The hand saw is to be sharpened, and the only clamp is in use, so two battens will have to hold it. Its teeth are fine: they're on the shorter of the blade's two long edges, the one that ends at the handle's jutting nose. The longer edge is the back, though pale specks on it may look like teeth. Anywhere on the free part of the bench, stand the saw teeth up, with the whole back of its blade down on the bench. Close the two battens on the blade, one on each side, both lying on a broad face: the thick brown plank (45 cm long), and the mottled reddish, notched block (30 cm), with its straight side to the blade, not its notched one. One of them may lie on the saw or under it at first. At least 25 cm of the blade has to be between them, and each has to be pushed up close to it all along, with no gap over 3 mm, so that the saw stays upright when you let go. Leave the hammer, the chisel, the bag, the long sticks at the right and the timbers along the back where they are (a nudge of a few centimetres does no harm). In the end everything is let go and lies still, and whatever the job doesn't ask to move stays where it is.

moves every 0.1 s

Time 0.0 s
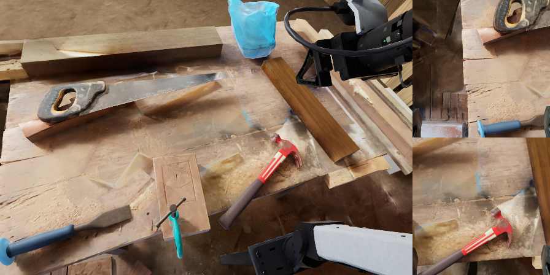C559 R566565326487589544596500529098 L411562281486586549596499529098

L500509512499501500495
L500519523497503500495
L500527532496504499500
L500523524496502499500
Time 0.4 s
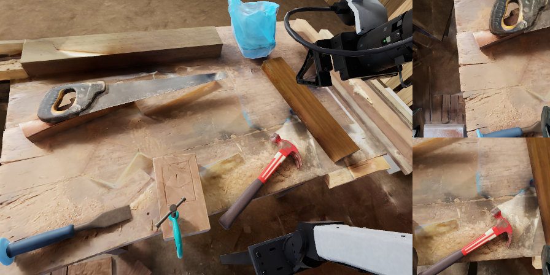C559 R566565326487589544596500529098 L411568288489587548597499525094

L500521523496502499495
L500520526497502499495
L500526532497503499500
L500522524497502499500
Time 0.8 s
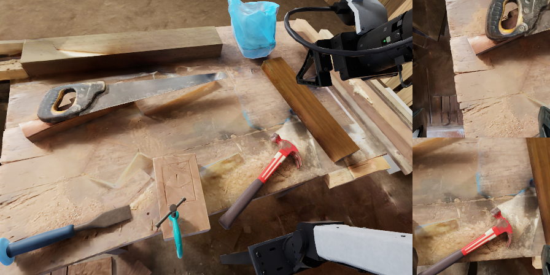C559 R566565326487589544596500529098 L411576298491589545598499521089

L501522523496502499494
L501521527497502500494
L501525533497503500500
L500518525498502500500
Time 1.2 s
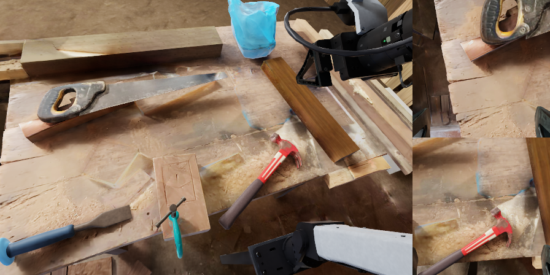C559 R566565326487589544596500529098 L411585306494591541598499518084

L499516525498502500494
L499515530499503500494
L499519538499504500500
L500512530500503501500
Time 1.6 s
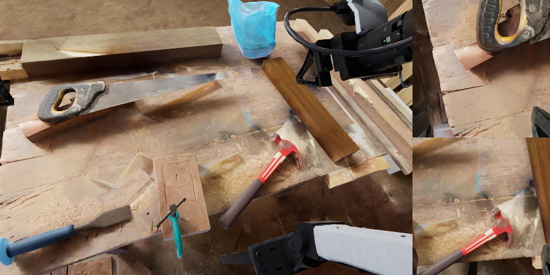C559 R566565326487589544596500529098 L410593313496593536599498516079

L500510530500503501494
L499509534501504501494
L499514540501505501500
L500513531500504501500
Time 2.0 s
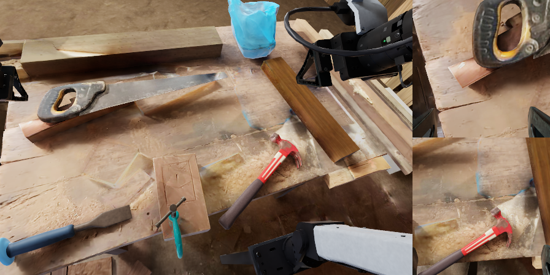C559 R566565326487589544596500529098 L410600322498594533599497513073

L500512531500505501495
L499511535501505501495
L500515537500505501500
L501515528499505501500
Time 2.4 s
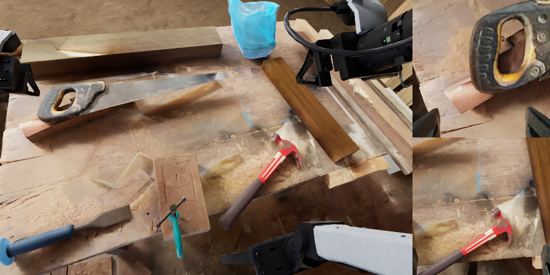C559 R566565326487589544596500529098 L409607332499595531600498510069

L502512525499504501494
L500507523500504501494
L500506523501504501500
L501506519500504500500
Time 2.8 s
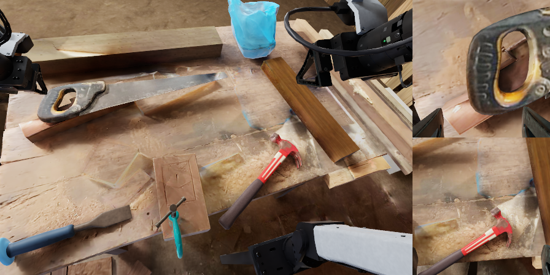C559 R566565326487589544596500529098 L409612338501596529600497507063

L501505517501503500500
L501502516501503501500
L502501514501503501500
L502501513501503501500
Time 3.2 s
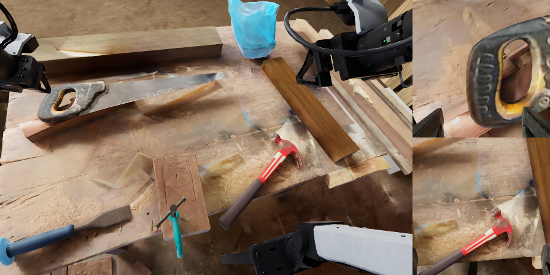C559 R566565326487589544596500529098 L409615341501596527600497505063

L502502512
L501503512
L501502510
L502499508
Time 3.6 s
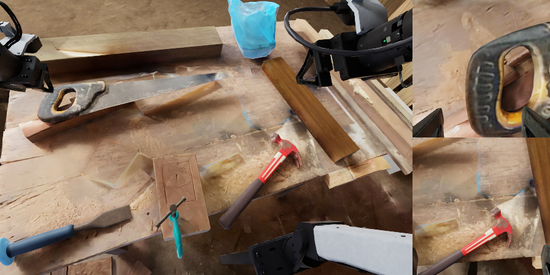C559 R566565326487589544596500529098 L409617343501596527600497504063

L502497506
L502496506
L501497506
L501497506
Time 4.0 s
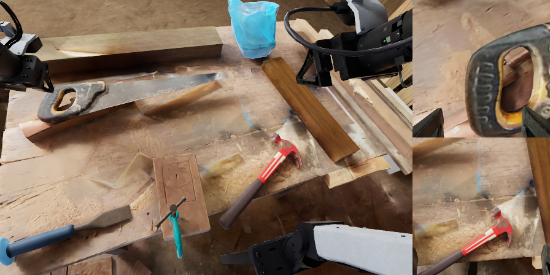C559 R566565326487589544596500529098 L409616344501596527600497504063

L501497505
L501498505
L501498505
L501498505
L501498505
L501498505
L501498505
L501498505
L503509507
L503520508501502501500
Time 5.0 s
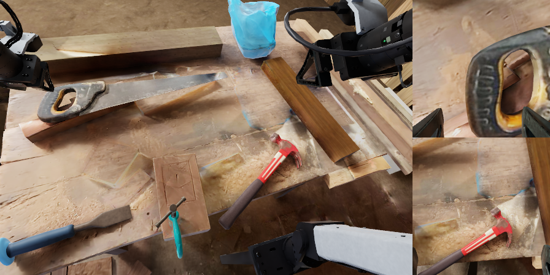C559 R566565326487589544596500529098 L409617345501596529600498504063

L504521505
L504527499496502501500
L503526500497501501500
L503526500
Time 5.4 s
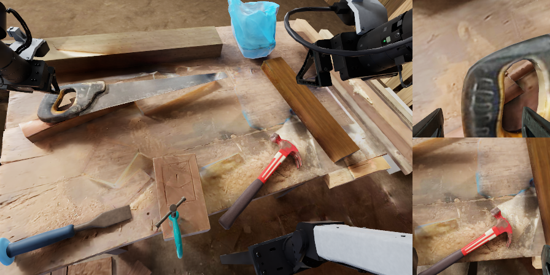C559 R566565326487589544596500529098 L410621347501596529600498503063

L503522498
L503520498
L502517499
L502518498
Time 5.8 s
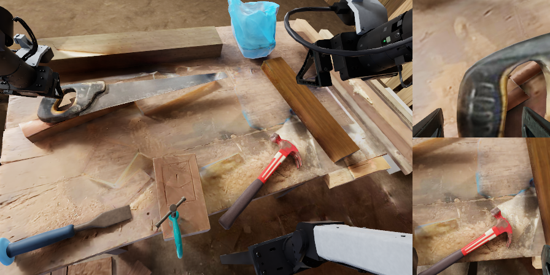C559 R566565326487589544596500529098 L410626347500596529600499503063

L502518498
L502518498
L502518498
L502516497
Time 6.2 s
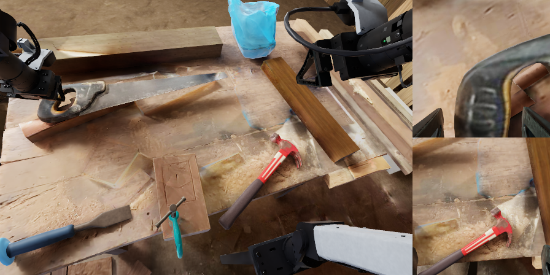C559 R566565326487589544596500529098 L410629347500596529600499503063

L502513497
L502511498
L502509498
L502509499
L502509498
L502509498
L502509498
L502508498
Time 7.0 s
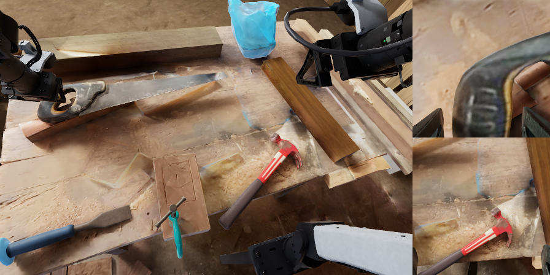C559 R566565326487589544596500529098 L410630346500596528600499503063

L502508499
L502507499
L502506499
L501505499
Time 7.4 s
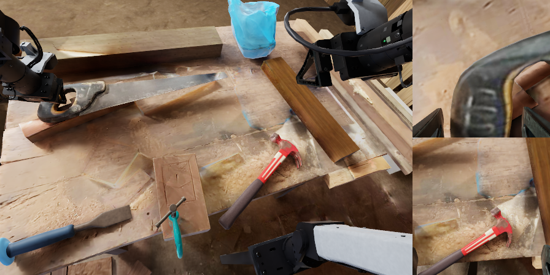C559 R566565326487589544596500529098 L410631346501596528600499502063

L501505499
L501505499
L501505499
L501505499
L501505499
L501504499
L501502500
hold
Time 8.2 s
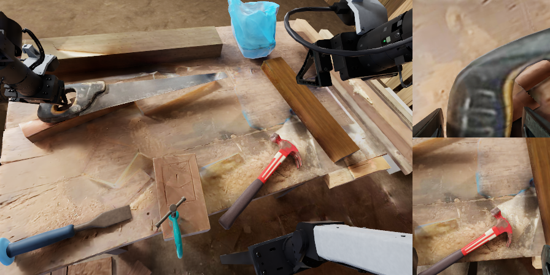C559 R566565326487589544596500529098 L411632346501596527600499502063

hold
hold
hold
L500499500501500500460
L500499500501500500460
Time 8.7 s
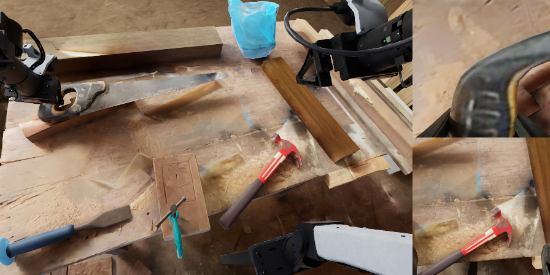C559 R566565326487589544596500529098 L410632346500596527600500502045

L501499499500501500460
L500499499500500500460
L500499499500500500460
L500492499
L500485499
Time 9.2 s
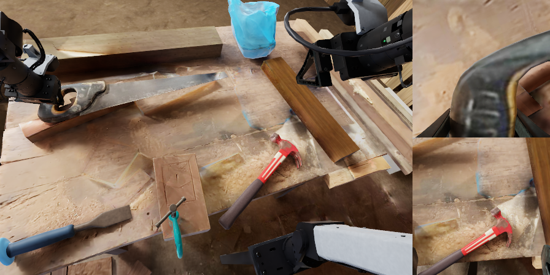C559 R566565326487589544596500529098 L410632346500596527600500503045

L501474496502500497490
L501463495504500494490
L504460485505499493490
L507456477507499493490
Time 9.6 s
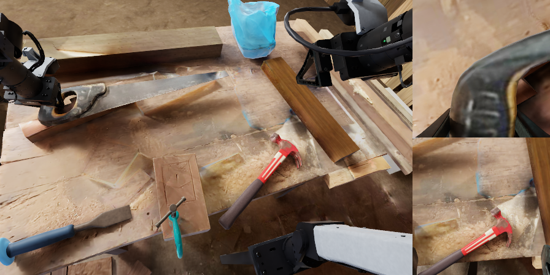C559 R566565326487589544596500529098 L412632342502597522600497504045

L507456467508497495490
L506457465510496496490
L505458472511495496490
L504458473511494496490
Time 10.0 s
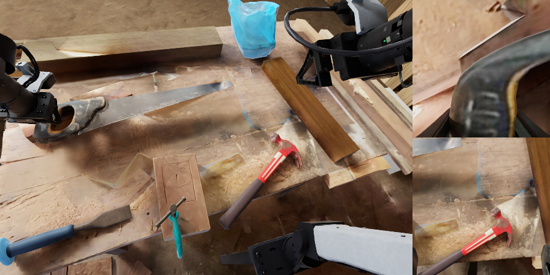C559 R566565326487589544596500529098 L415631328503598520600496505045

L504460472512493497490
L504462473511493497490
L504464472511493497490
L504466471511492497490
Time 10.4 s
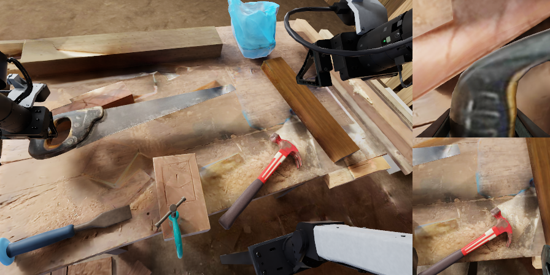C559 R566565326487589544596500529098 L418629318502598522600496508045

L503468473510493497490
L503474475510493498490
L502479477510493499490
L501490481509493499490
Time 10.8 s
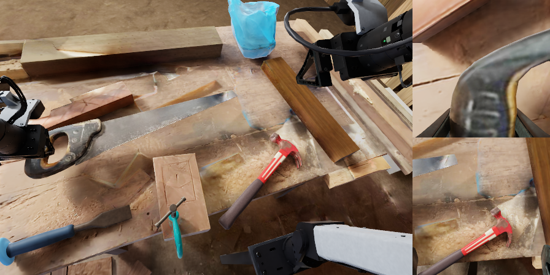C559 R566565326487589544596500529098 L420629306501597523599496512045

L500497489508494499490
L498502498508495499490
L498504502507496499490
L498504506506496500490
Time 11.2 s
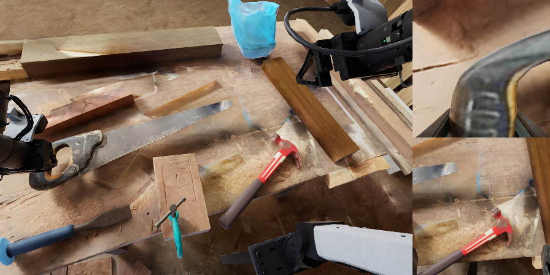C559 R566565326487589544596500529098 L420636301498597525599498514045

L499506507505497501490
L500510506503497501490
L501513504501497501490
L502505505
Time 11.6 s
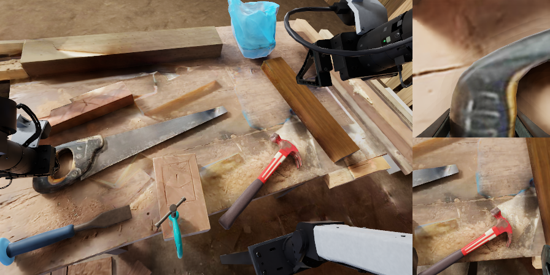C559 R566565326487589544596500529098 L419642301494597524599502516045

L502496506503498498490
L502496505503498498490
L502496505503498498490
L502496505503498498517
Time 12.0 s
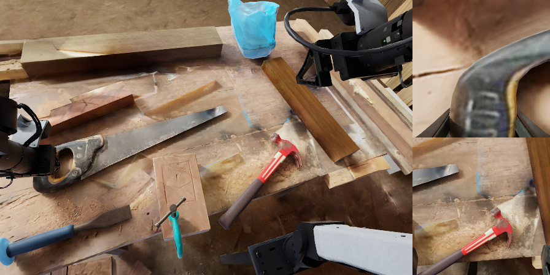C559 R566565326487589544596500529098 L419642301494597524599502516045

L502496505503498498517
L502496505503498498515
L503497501
L502497501
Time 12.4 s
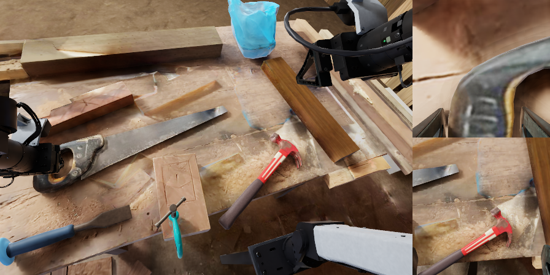C559 R566565326487589544596500529098 L419642302495596526598500518060

L501497501
L501478500
L501460499
L499442506504502501500
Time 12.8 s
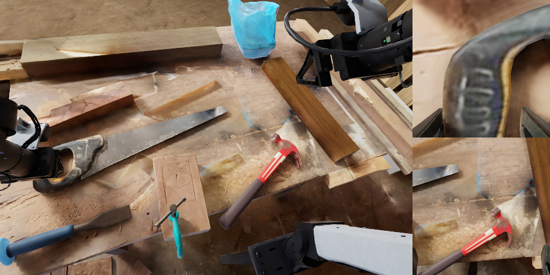C559 R566565326487589544596500529098 L421639298497598519598499518060

L496429519510503502500
L498438524511507501500
L501451524510510501500
L504467528510516499508
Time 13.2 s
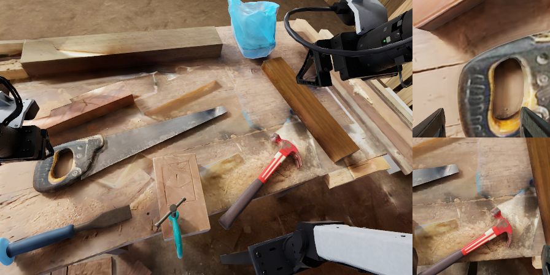C559 R566565326487589544596500529098 L420624304498597526599498514062

L506476532511521499508
L508484535511525498508
L508491536510527498505
L509493536510528497507
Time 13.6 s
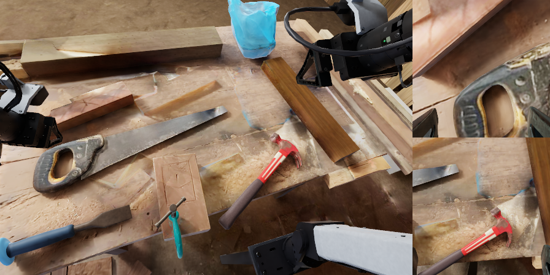C559 R566565326487589544596500529098 L423622313508594533600494493073

L509491538510528497505
L509490538511528497507
L508490538512528498505
L508491536512528497507
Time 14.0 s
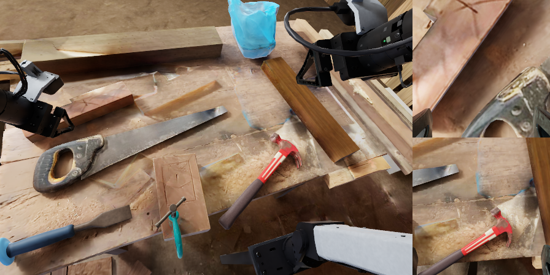C559 R566565326487589544596500529098 L426622323519591536595492470081

L507491536512528497505
L507491535511527497507
L506491534511527497505
L505491532512526497507
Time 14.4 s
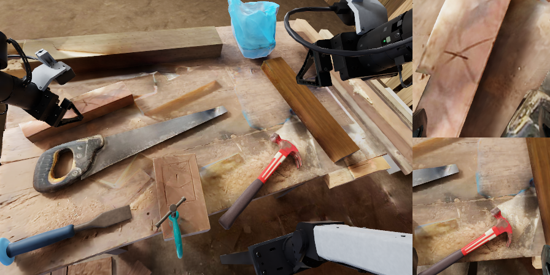C559 R566565326487589544596500529098 L429623334532587537584491447090

L504491529511523497505
L503491524510520498500
L500490517509514498500
L499490514508512498500
